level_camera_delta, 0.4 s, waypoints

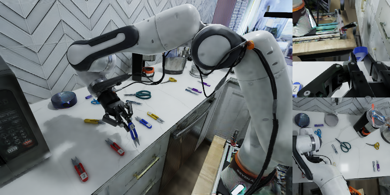R -43 381 391, 66 48 -59, -68 3 -73, 21. Camera 478, 3 53 85, 100 -5 0

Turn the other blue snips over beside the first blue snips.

R459533532498502501479
